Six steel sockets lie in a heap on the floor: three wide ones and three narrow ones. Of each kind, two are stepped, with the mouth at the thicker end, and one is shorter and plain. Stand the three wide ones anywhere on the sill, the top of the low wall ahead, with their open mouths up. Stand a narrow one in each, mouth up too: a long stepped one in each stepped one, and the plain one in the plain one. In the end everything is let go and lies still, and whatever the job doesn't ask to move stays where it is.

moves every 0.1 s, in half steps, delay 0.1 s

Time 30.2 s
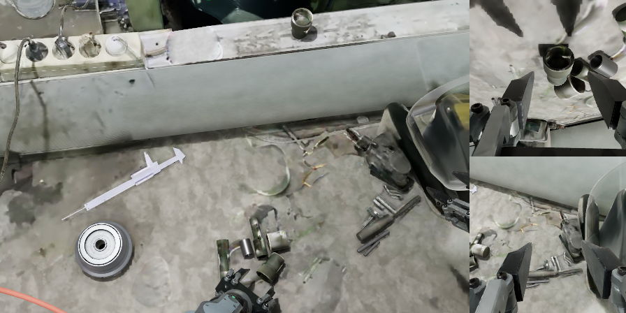C569 R579734328464570562586499551049e640665200 L512794302533584544419500559050e478701182

L517538519e484514532
L517538517500498498500e476514532
L507526507
L506520503
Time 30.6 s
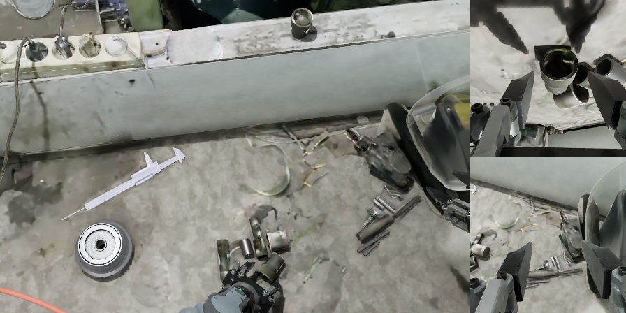C569 R579734328464570562586499551049e640665200 L514800306533583545419501558050e476704188

L504520509
L506516509e488506518
L505512505e485506514
L500508500
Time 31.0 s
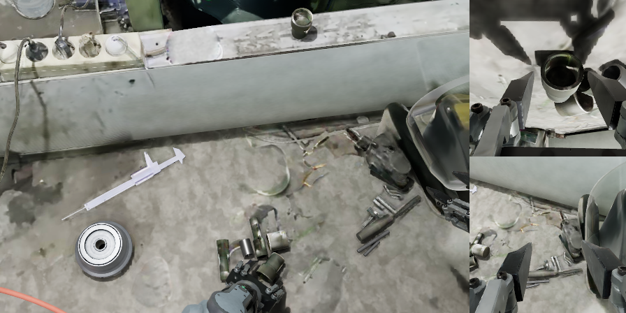C569 R579734328464570562586499551049e640665200 L516803307533583545419501558050e475704190

L500506500
L500504500500500502460
L500502500500500502460
L502500500500500500462
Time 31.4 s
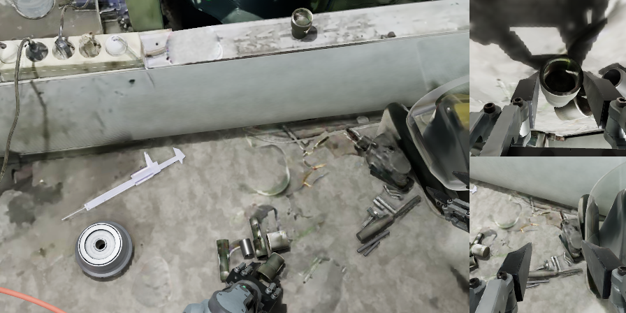C569 R579734328464570562586499551049e640665200 L516804307533583545419501558037e475705191

L502500500500500500467
L502500500500500500467
L500500500500500500467
L500496500
L500490500
L500476500
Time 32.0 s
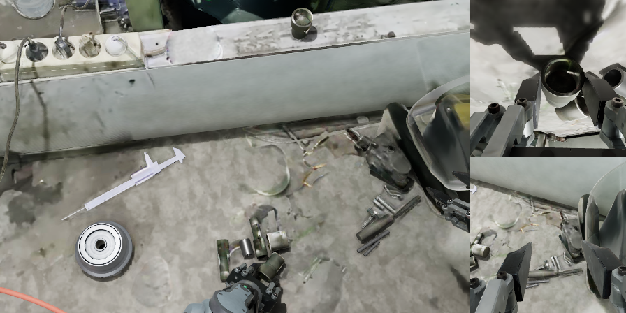C569 R579734328464570562586499551049e640665200 L516803307533583544419501558035e475705191

L500464500
L500474502
L499490504
hold
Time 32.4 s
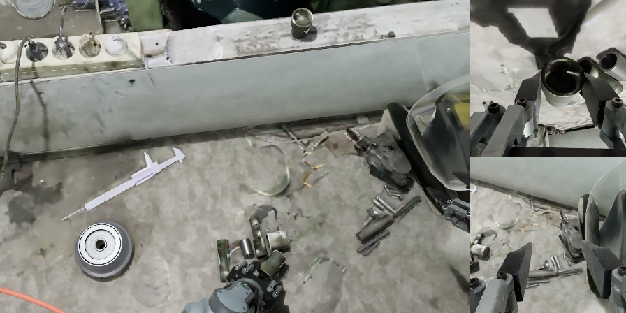C569 R579734328464570562586499551049e640665200 L516799307533583545419501558035e474704189

hold
L500478500
L500458500
L501426504507508507490
L499408504512516514490
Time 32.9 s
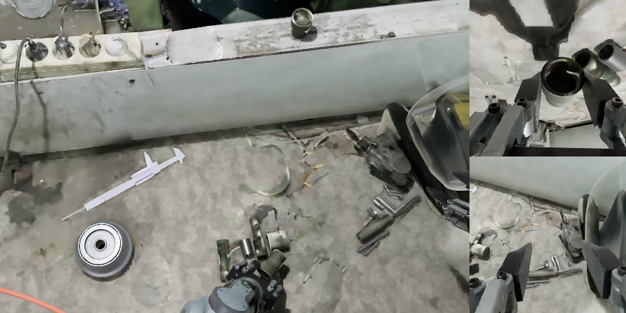C569 R579734328464570562586499551049e640665200 L515794307532584544419500559035e473704188

L496400524515522519490
L488402543516524521490
L480406561518524524490
L480410565518524526490
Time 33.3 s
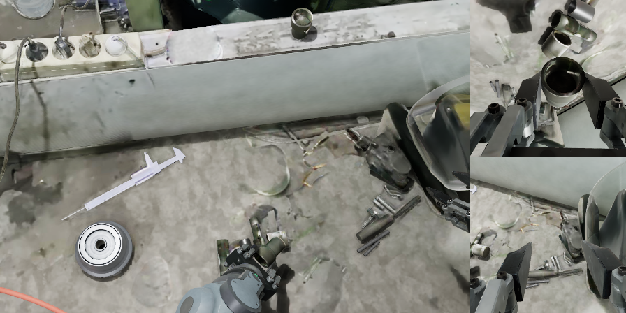C569 R579734328464570562586499551049e640665200 L513776311526585547431483570035e463704190

L479414567518524526490e484512554
L479416567516524523490
L475418567514522525490
L471416570513522527490e478506573
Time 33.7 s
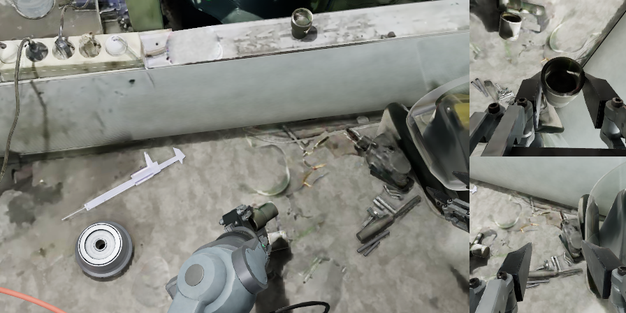C569 R579734328464570562586499551049e640665200 L507760323518584551450463578035e456706203

L477416569512524525490
L475418571513524527490
L470420572513524529490e490498575
L475422571511524529490e507498571
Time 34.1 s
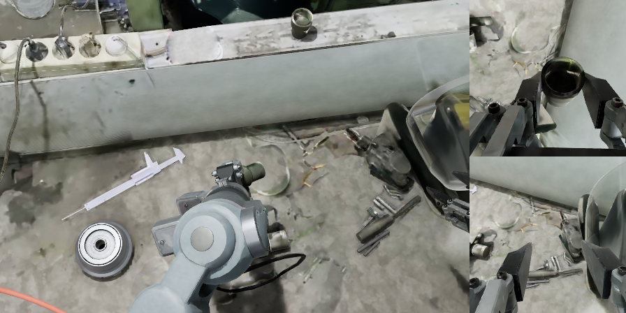C569 R579734328464570562586499551049e640665200 L502745337510583555474449582035e449706220

L470422572510520524490
L461422578511520529490
L466428575509522530490
L470432574507522530490
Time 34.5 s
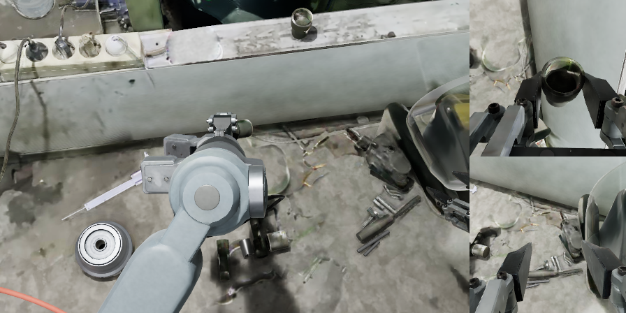C569 R579734328464570562586499551049e640665200 L496730350504581558499442581035e447703236

L470444574507520530490
L473456568507518528490
L482476541503512519490
L482486543502512521490e468462549
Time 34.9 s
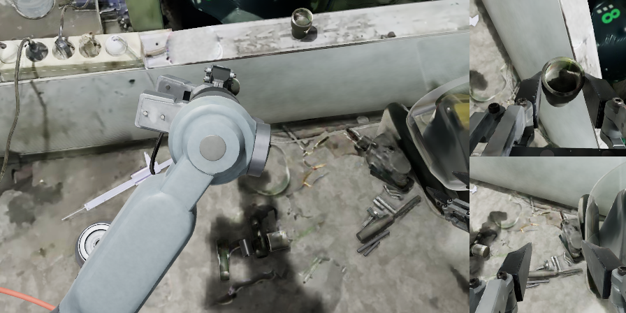C569 R579734328464570562586499551049e640665200 L491719364496579561522441578035e442696252

L479492555503518527490e465454557
L473490568504520531490
L477494567502520531490
L479500567502520533490
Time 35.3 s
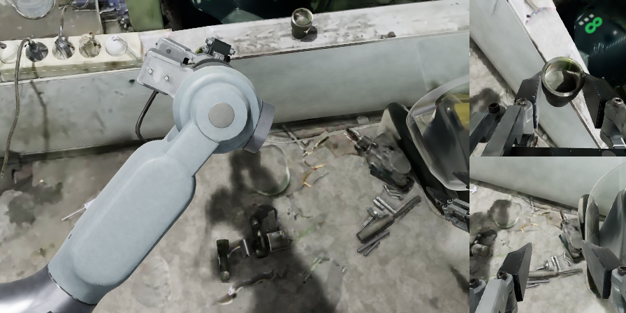C569 R579734328464570562586499551049e640665200 L488718375490577563543446572035e438688262

L480504565500520533490
L483512558498520532490e493458548
L482514552500518533490e494460542
L485518538500518533490
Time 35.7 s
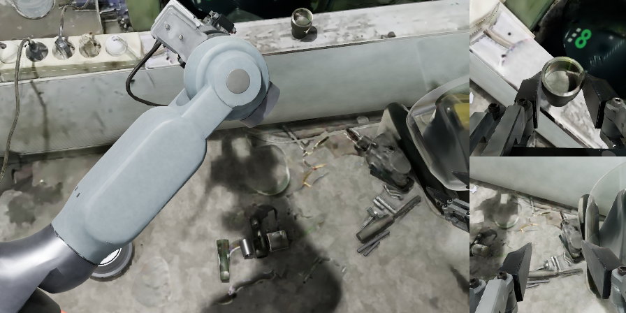C569 R579734328464570562586499551049e640665200 L485719387482573566565459564035e437681271

L491526527498518532490
L497526518496518532490
L498524512496518532490
L497522507496518532490
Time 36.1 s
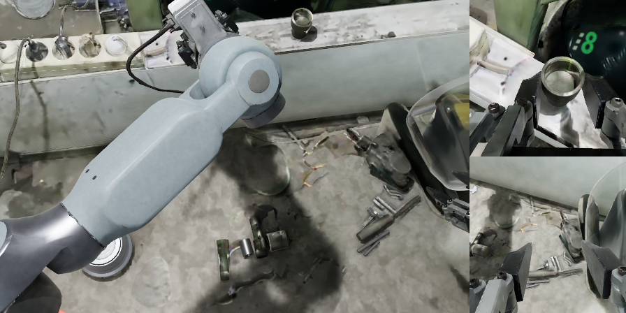C569 R579734328464570562586499551049e640665200 L483724392474569567581478554035e438677275

L499520506496518532490
L499510504498510520490
L499508504498504510490
L499508504499504508490e500486512
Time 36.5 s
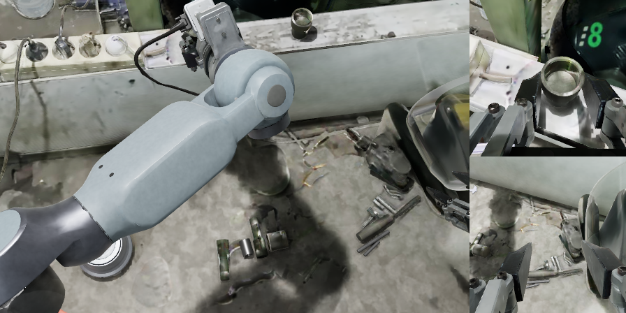C569 R579734328464570562586499551049e640665200 L483728392469566568588494546035e440675278

L499510504500504508490e498486512
L497510504501502506490
L496512501
L502508502
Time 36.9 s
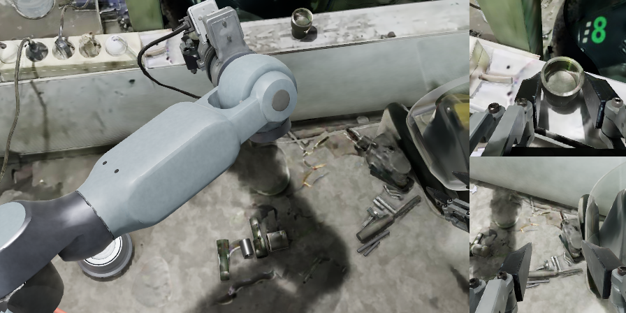C569 R579734328464570562586499551049e640665200 L482731392467565568589498545035e440674279

L502508500
L500506500
L500506498
L500506498
L500506498
L500506498
L500506498
L500506498
L500506498498502498515
L500506498498502498515
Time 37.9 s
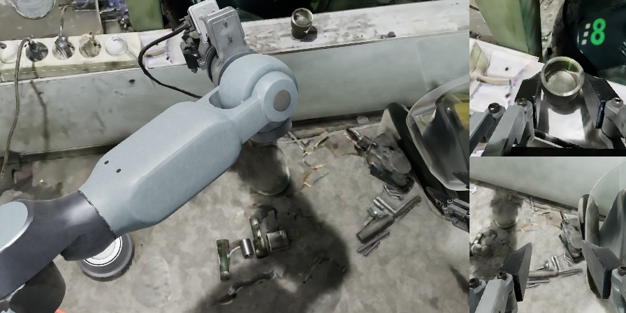C569 R579734328464570562586499551049e640665200 L483731393467565569589498545035e440674279

L500506498500500500513
L500500500500500500505
hold
hold
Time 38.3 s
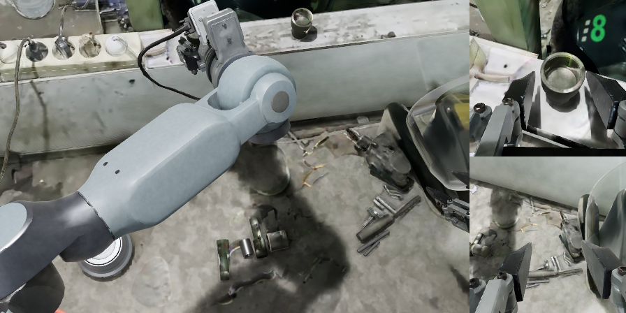C569 R579734328464570562586499551049e640665200 L483732393468565569590498544048e440674279

hold
L507476483
L516456466
L527446452500498490500
L529444444500494480500
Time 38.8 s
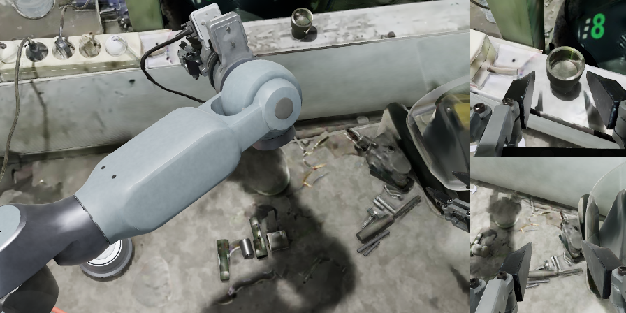C569 R579734328464570562586499551049e640665200 L484727387467566568589498545048e438674278

L522460439501492474500
L522478435499492473500
L517496432497490473500
L520500437497490473500
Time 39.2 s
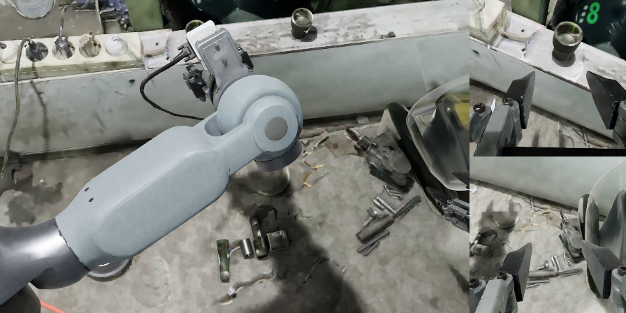C569 R579734328464570562586499551049e640665200 L488722374475572565585484550048e433677272

L518514438495490475500
L519524443497490475500
L516534446495488475500
L518540448495488475500
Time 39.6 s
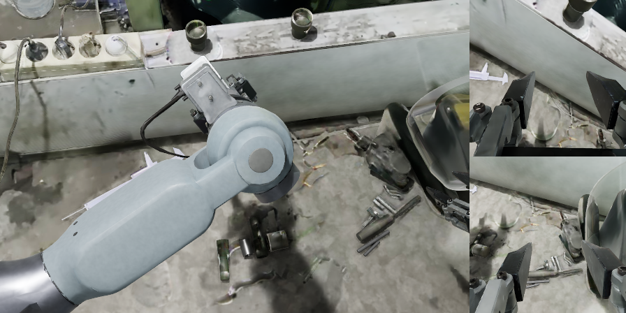C569 R579734328464570562586499551049e640665200 L492726361484578561577471557048e430682264

L517540454495488475500
L515546452492488476500e487516461
L512546456492486476500e489514463
L514548458492488478500
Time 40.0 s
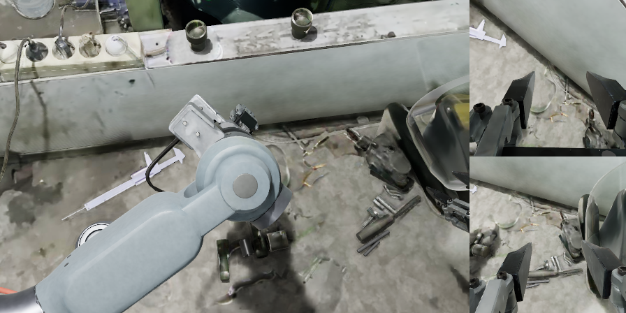C569 R579734328464570562586499551049e640665200 L496735351493582556565461565048e428687256

L516550456490488478500
L514548460492486478500
L511550461492484478500
L512554459490486478500
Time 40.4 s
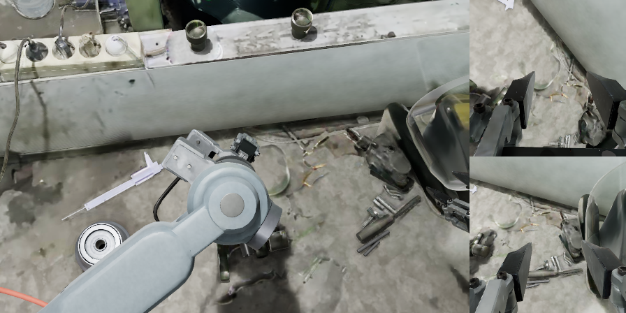C569 R579734328464570562586499551049e640665200 L500746342502586551552456573048e428691247

L511554463488486477500
L509554465488484479500
L508554467487484481500
L511556463487484481500
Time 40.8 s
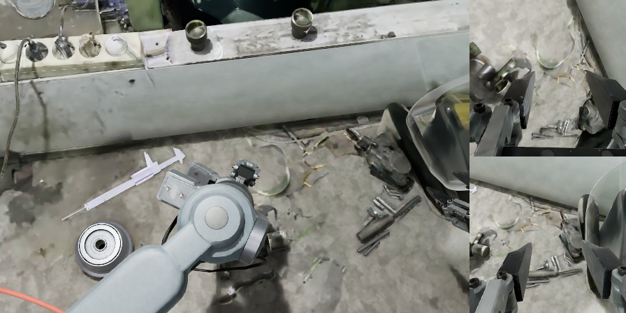C569 R579734328464570562586499551049e640665200 L504757334512589544537455581048e429695237

L511556465487484481500
L511558465485484481500
L510558469485484481500
L510558469487484481500
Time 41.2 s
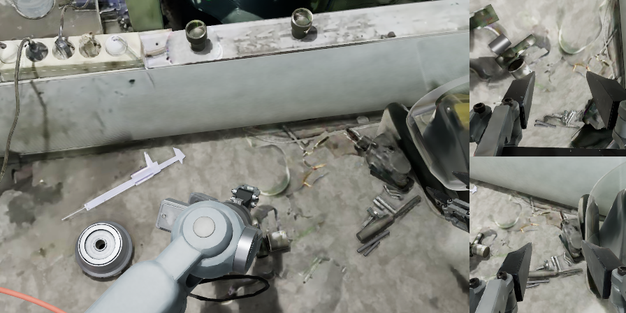C569 R579734328464570562586499551049e640665200 L507769326521591537523459588048e432698229

L509556475485484483500
L508554477483484483500e534518470
L504544491485482483500e535518478
L502542490483482485500
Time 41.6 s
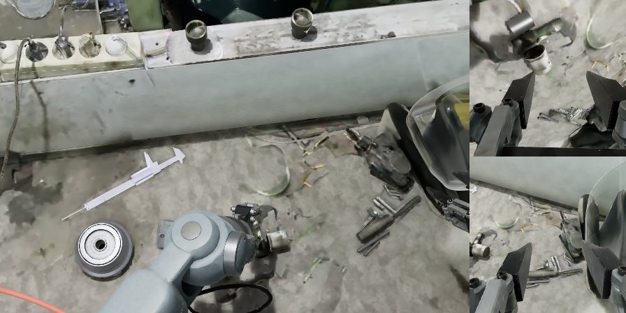C569 R579734328464570562586499551049e640665200 L511780321529591529508467594048e437701224

L500534498485484485500
L502530502485484485500
L498528502483484485500
L500524502482484486500
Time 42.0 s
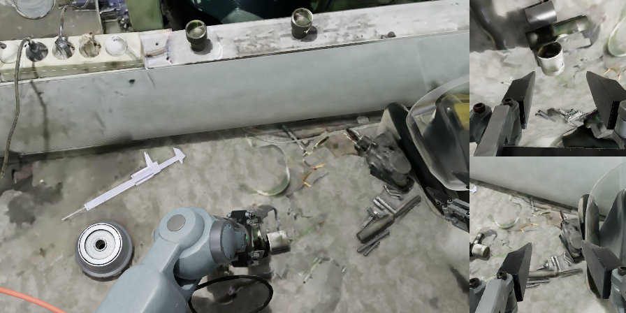C569 R579734328464570562586499551049e640665200 L512786319537590522494479598048e441703223

L493516507489490494500
L497512507491492492500
L499512506488490490500
L497512506487488492500
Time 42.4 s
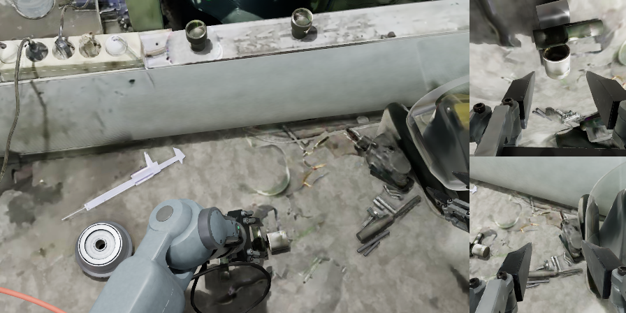C569 R579734328464570562586499551049e640665200 L513790319543589516486489598048e444704224

L497512507487488492500
L499514506485488491500e507500518
L497512506487490492500
L495506505494496497500
